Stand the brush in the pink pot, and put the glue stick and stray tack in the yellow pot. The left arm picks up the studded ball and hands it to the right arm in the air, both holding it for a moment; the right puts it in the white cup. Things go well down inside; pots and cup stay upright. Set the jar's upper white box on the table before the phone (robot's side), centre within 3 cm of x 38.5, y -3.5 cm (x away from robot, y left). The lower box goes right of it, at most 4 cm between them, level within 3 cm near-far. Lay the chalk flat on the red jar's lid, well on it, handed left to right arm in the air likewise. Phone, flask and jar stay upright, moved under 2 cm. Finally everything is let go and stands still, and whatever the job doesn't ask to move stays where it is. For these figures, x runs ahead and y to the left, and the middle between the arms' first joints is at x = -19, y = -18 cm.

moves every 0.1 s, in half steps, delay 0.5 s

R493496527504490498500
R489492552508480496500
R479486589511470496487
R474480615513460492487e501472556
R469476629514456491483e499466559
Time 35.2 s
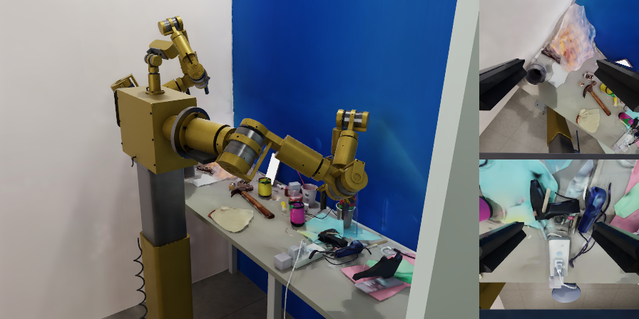C520 R586698617500600498560498420091e577645570 L443621801520596517596485475091e447581751

R472474626514456488491
R468474631515456486486
R465476631515456486491
R465476631514456488486
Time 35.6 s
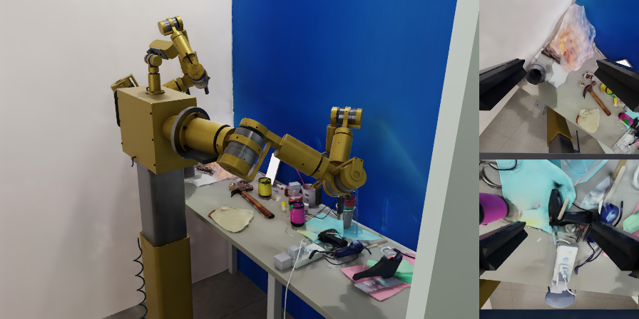C520 R582696630502600503573501431083e576644577 L443621801520596518596485475091e447581751

R465476631512456487491
R465476628513456485487
R463476627513456485492
R465478628512458484491
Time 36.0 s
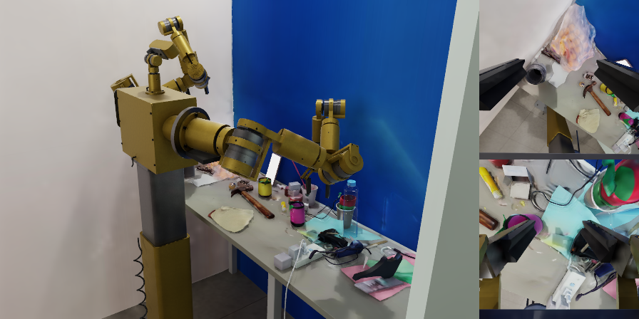C520 R576692657508599515591499459064e574639591 L443621801520596518596485475091e447581751

R464476630513460482495
R464478623511460481500
R465478618510462480500
R471482590508472486500
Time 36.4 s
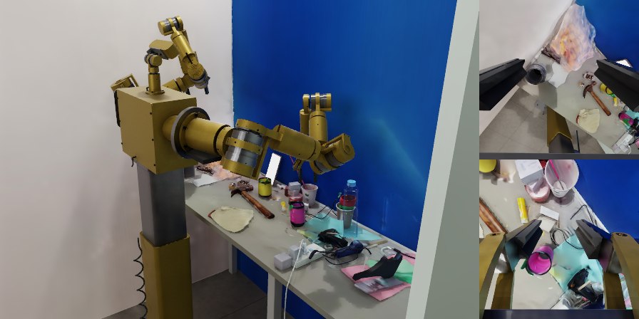C520 R570687685511596527599491491048e568636605 L443621801520596518596485475091e447581751

R477486565507480490500
R489494532504490495500
R499500504
hold
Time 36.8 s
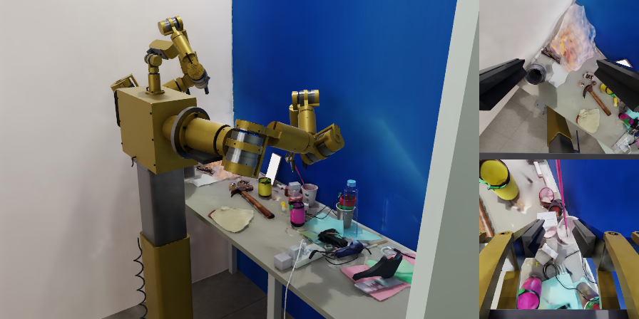C520 R564683711514591539595477520042e561631617 L443621801520596518596485475091e447581751

hold
R507514510
R511530518
R510542520
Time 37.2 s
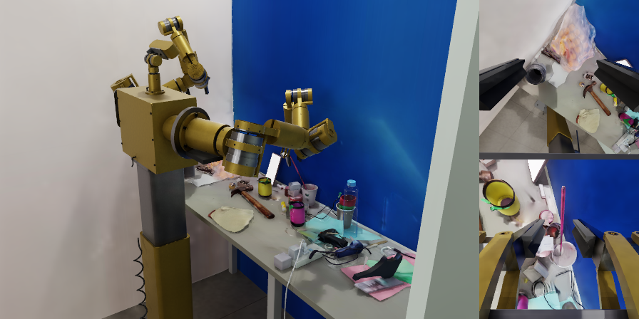C520 R560681723514589544591471530042e556629622 L443621801520596518596485475091e447581751

R511548523
R509540519
R508534513
R504518508500500500460
R500504500500502500460
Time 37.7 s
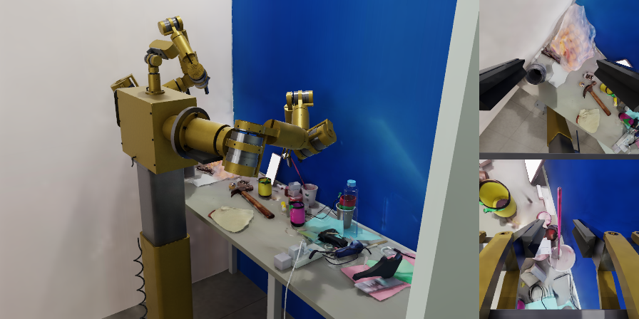C520 R562684726515588545591470530042e556629623 L443621801520596518596485475091e447581751

R500500500500500500472
R502500501500500500492
hold
hold
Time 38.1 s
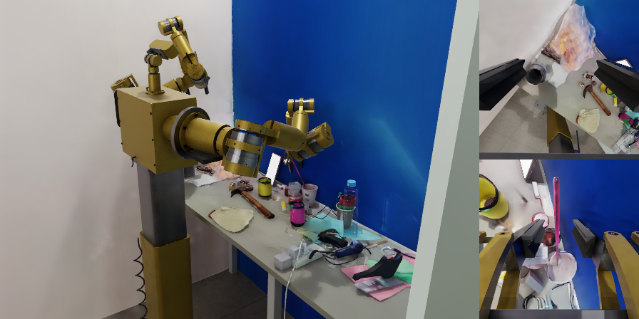C520 R564692729514588544591470530035e553632624 L443621801520596518596485475091e447581751

hold
hold
hold
hold
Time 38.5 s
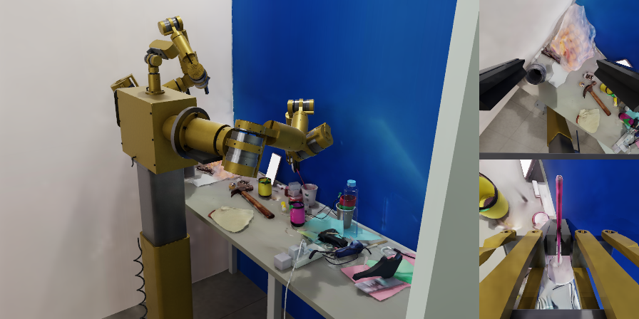C520 R564693729515589544591470530005e553631624 L443621801520596518596485475091e447581751

hold
R496470502 L511510506506518505500
R494442505 L522522511512536511500
R494414511 L535538516519558519494
R492400511 L547550520525576523494e516550447
R493388500506498502496 L552558514525580526490e515560449
R493384485509498504496 L556562509524584528493
R504386458514498508496 L552564504521582528492
R509390434519498514496 L550564500520580527495
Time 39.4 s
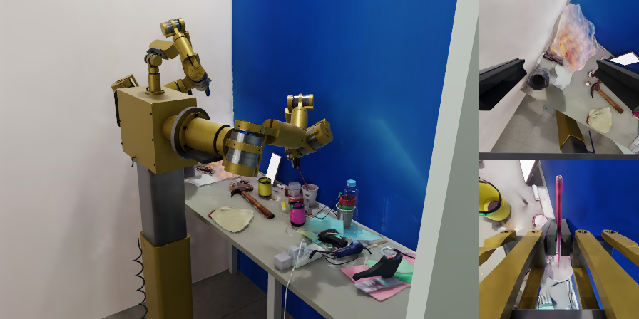C520 R563686730515589544591470530005e553627626 L446624804518596520590492456090e448585749

R519408414523498517496 L550568490519582529492e506592489
R524422401526498519496 L549574484519584529494e501602496
R524450386528496523496 L542578486519584531491
R525472375528496526496 L543582475516584532494
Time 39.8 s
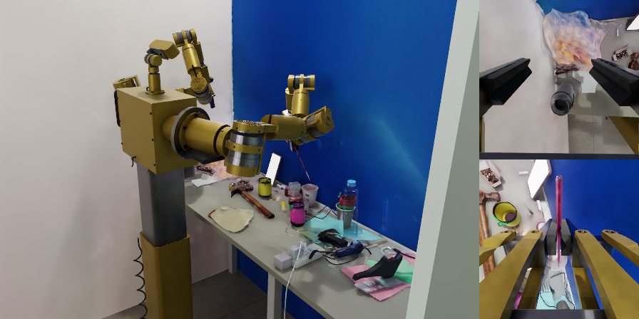C520 R560663728511587548591472531005e556618626 L457635808515594529545520413079e451597740

R526498370526498529496 L542582464513584530492e483590485
R530516368526498529496 L539584457513586530495e479598495
R526542367523498527496 L529588457514586528492
R525564369521498528496 L526592447511584528495
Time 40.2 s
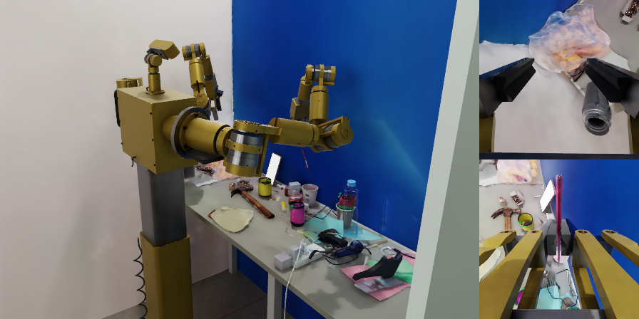C520 R560642710496577563593480530005e570622608 L469649806516593534477537410070e452615735

R520588383517498527496 L523594435510586527494e463588490
R512606397513498527496e413616409 L520594425508588526500e459592502
R504586424509498522496e426588453 L509596427511586526495
R501558451507498518496 L505596419508588523500
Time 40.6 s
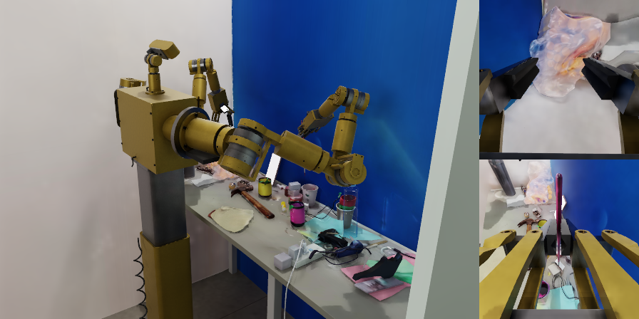C520 R562639684477558578594494532005e577641577 L479666799518592534420534451061e448632731

R499528477503500510496 L499592407505588521500e447576501
R501508496 L492590400503586520500e443578513
L486582415505578516500
L485574419502568514500
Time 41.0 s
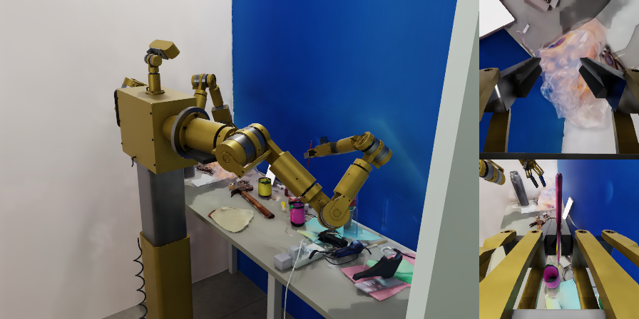C520 R566653661466541585593504535005e567662551 L485684785522593528403518517054e441649727

L488554436500550510500e465538517
L491536458500532507500e477530528
L494518488502516504500
L497506500
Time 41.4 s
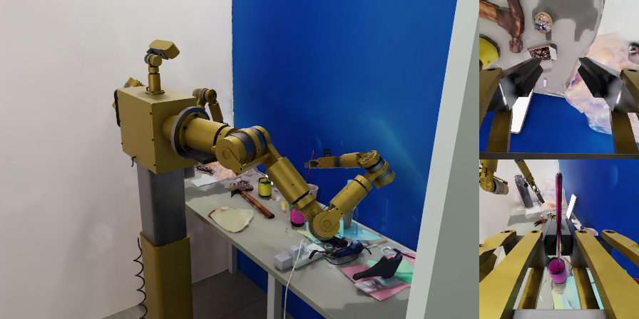C520 R566659656463538585593509536005e561669548 L487702764524596516434504575052e430664726

hold
hold
hold
R494520505
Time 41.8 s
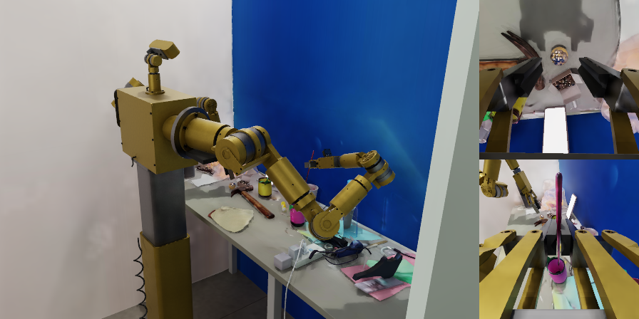C520 R566659656463538585593509536005e561669548 L485711752523597509463500593052e424671728

R488540509
R486556509
R486564509
R487568508
R487568508
R490554507
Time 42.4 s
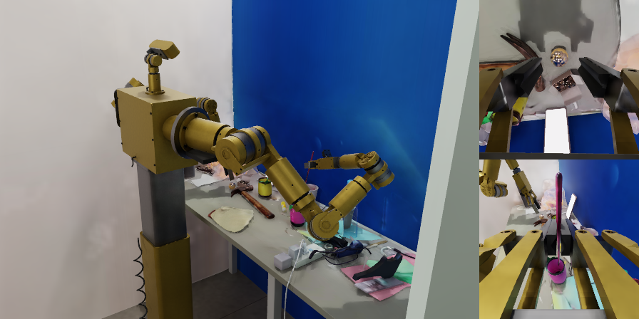C520 R565661657464537585593508536005e559670548 L485712752522597509463500593052e424671728

R492540504
R496520502500500500531
R497506500500500500531
R500500500500498500524
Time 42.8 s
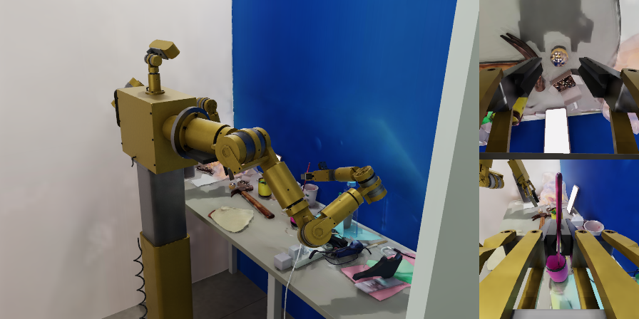C520 R563674659464538585593508536005e552676547 L485712752522597509463500593052e424671728

R500500500500500500506
hold
hold
hold
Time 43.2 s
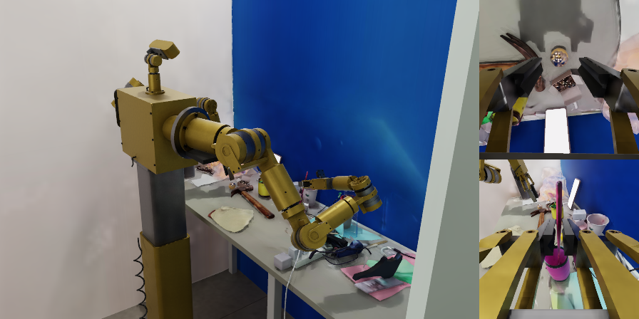C520 R562681660464537585593508536019e548679547 L485712752522597509463500593052e424671728

hold
hold
hold
hold
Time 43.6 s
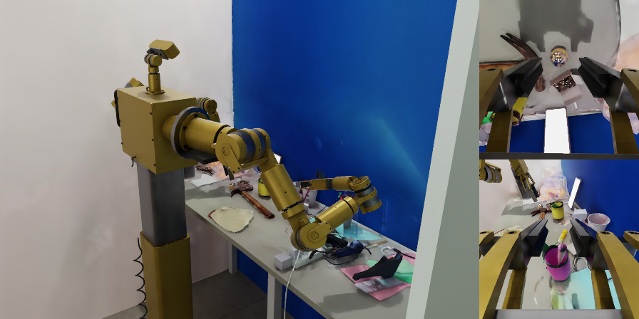C520 R561682660463538585593508536033e548679547 L485712752522597509463500593052e423671728

R500474500 L501520498
R500448500 L505540496
R494428511495500504500 L505550496
R489416522487502508500 L506552499e472526524
R475452554470508517505 L503544500e475526534
R459490582454512528505 L503536510
R451504590450514528507 L501520506500500500460
R452502592451518526505 L497506500500500500460
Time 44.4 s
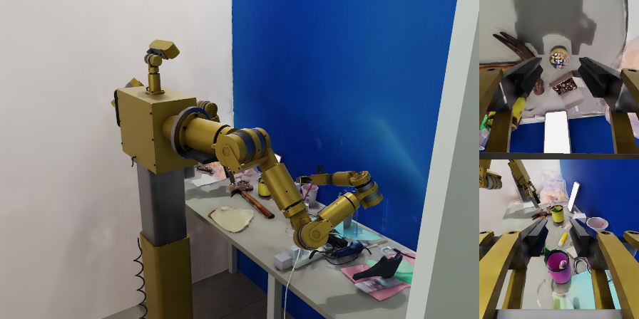C520 R561675661463538585593511535033e551676549 L486717752523597509464500593052e421673728

R454498586457516521506 L498502499500500500460e498506523
R452496579463514520500 L500500500500500500470e499506529
R450498588457518521505 L498500509502500501470
R445504594452522522500 L500500503500500500470
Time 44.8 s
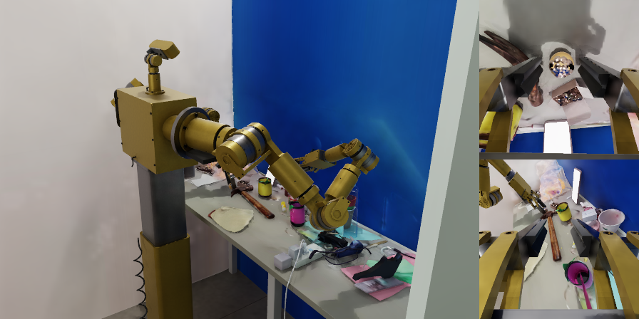C520 R554670672461554575590538520037e564665561 L488725752523597509464500593046e417677731

R442502592453522520500
R445498588455522517500
R453496567466516512500 Le500502520
R464496545477510508500 Le501504523
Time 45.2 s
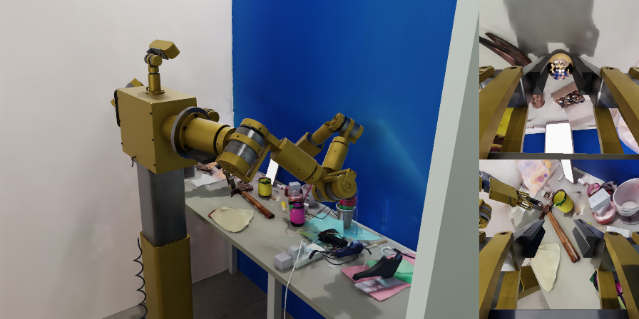C520 R546673689460571559582556488043e569652587 L488726752523597508465501593031e416678734

R481496523490506503500 L500500507
R491496508
hold
hold
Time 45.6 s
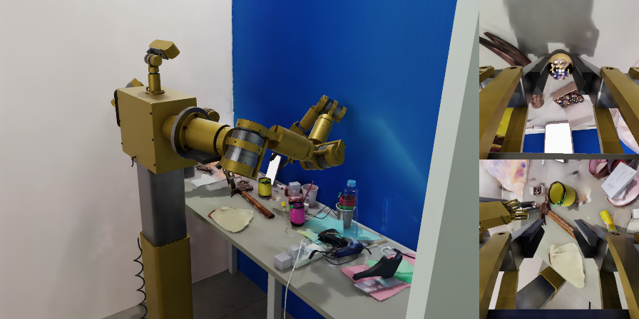C520 R536676706458582538569557454044e561636615 L488726752523597508464501593031e416678735

hold
hold
hold
L501472498
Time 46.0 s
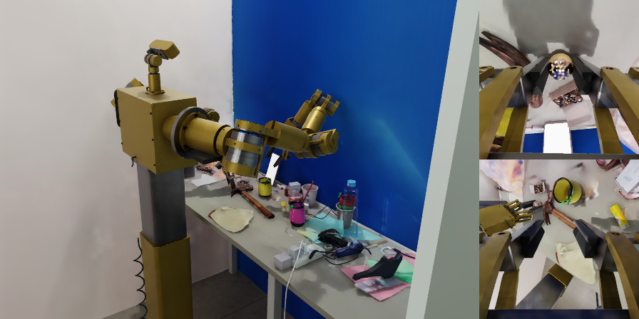C520 R532676710457584534566554448044e556629623 L488726752523597509464500593031e416678737

L502446497
L537432473496522492490
L564428448492544484490
L576432434493552480490
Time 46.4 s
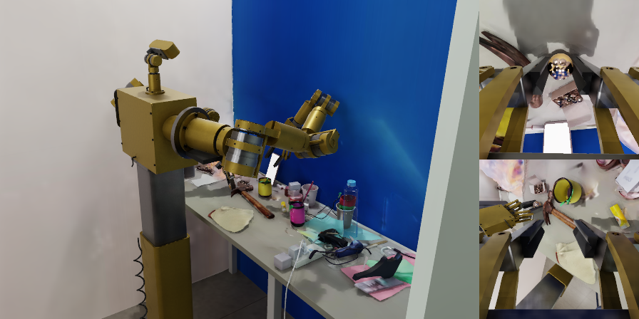C520 R532676710457584534566554448044e556629623 L488726752523597509464500593031e417678737

L581438431492554477490
L572446436493548480490e523478522
L563454445494542481490e521482525
L567452443498546476490
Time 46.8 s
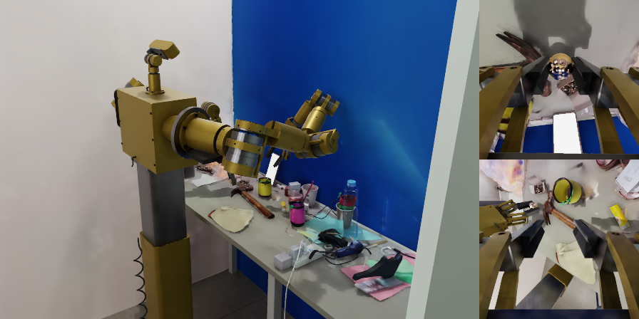C520 R532676710457584534566554448044e556629623 L491716748526597504475503597031e422674739

L572448436496548475490
L570446432496548472490
L569446437499544472490
L549462454500530480490
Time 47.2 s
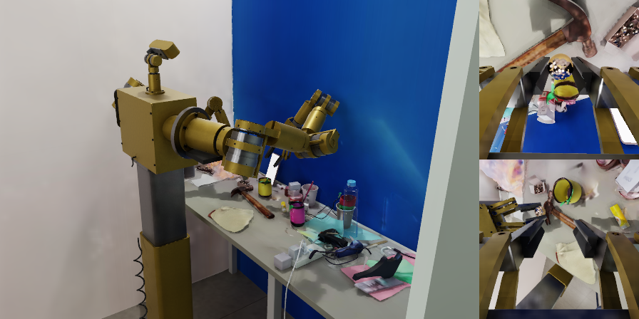C520 R532676710457584534566554448044e556629623 L506704732538591485515510598031e428669741

L534474468498520486490e508490516
L517488483499510492490e504496515
hold
hold
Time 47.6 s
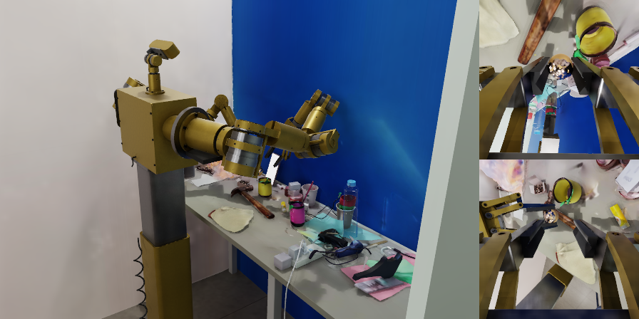C520 R532676710457584534566554448044e556629623 L522693719547582468551504586031e432665744

hold
hold
R493520500
R486538499
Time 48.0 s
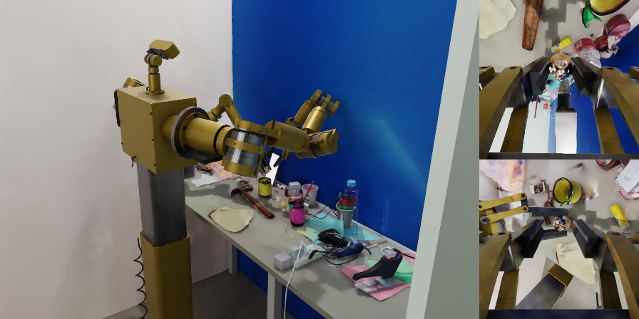C520 R532676710457584534566554448044e556630623 L528688712550577460563500578031e434663746

R480546503
R480544510
R482538511
R482534511
R488518506499498502460
R496504499499498502460
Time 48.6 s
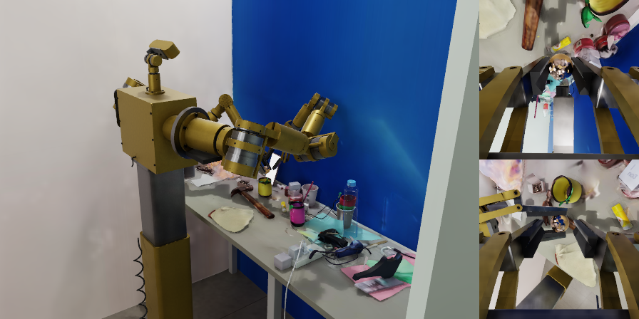C520 R531680711458584534566554448044e556633622 L528688712550577460563500578031e434663746

R498500499500500500468
R500502500500500500469
R500502500500500500469
R500500500501500498469
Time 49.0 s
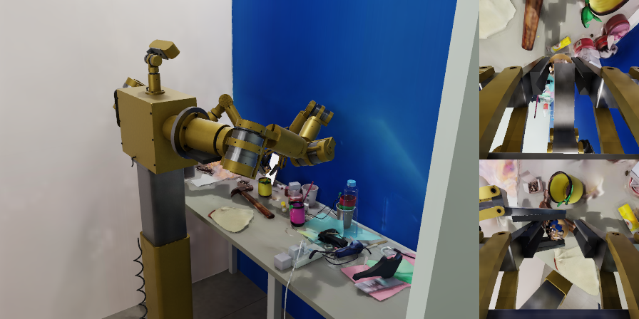C520 R527687713457584534565555447038e553637622 L528688712550577460563500578031e434663746

hold
hold
hold
hold
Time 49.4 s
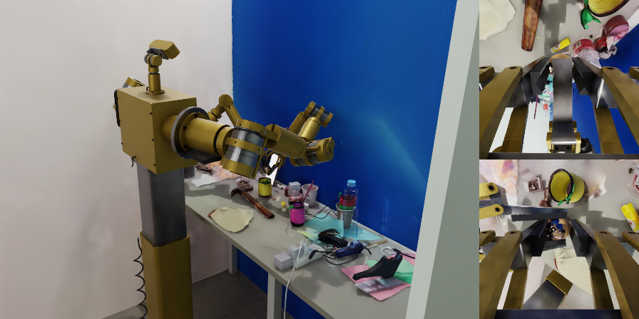C520 R527688713457584534565555447031e553637623 L528688713550577460562500578031e434663746

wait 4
L500500500500500500518
L502498501500500500518
L500500500500500500516
L499500502500500500505
hold
hold
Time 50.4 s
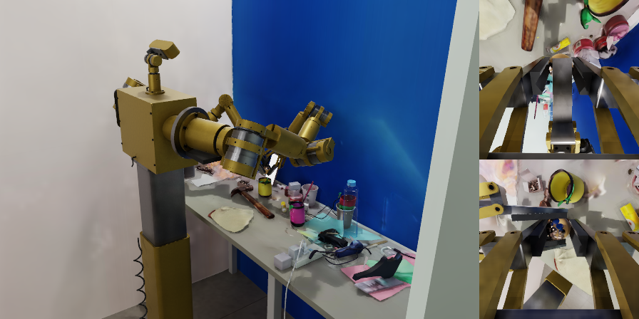C520 R527688713458584534566554448031e553637623 L528688713550577460563500578031e434663746

hold
R513482492 L486480512
R526466485500500497490 L473460527500498503500
R563490489496498482490 L476486562499476519500
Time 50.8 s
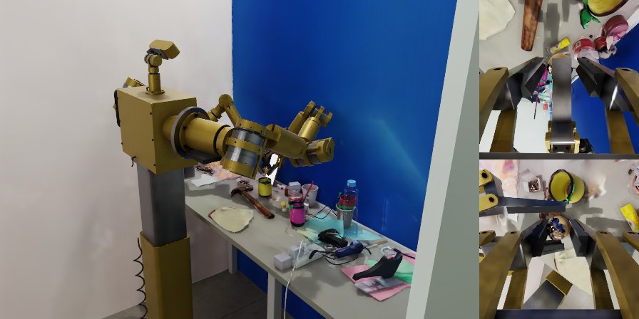C520 R527688714458584534566554448031e553637623 L528688713550577460563499578047e434663746

R592516496494494468490 L482516591495456534500
R598524498493492465490 L486532599495448536492
R598526498493492465490 L491540603498444536492
R596528498493494465490 L490542594501446533491
R587528500492494467490 L491538586501450528500
R587528500491492468490 L490538587503450527494
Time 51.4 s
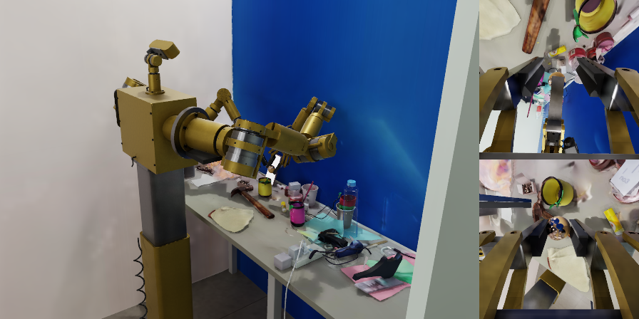C520 R536687711464588531571547448031e555633623 L523685722546581465552507585047e436660749

R588528498489492467490 L487538588504448528500
R568522498492494474490 L487544595506442529495
R543514499495496484490 L489544599507440528500
R520506500498498493490 L492546591508446523500
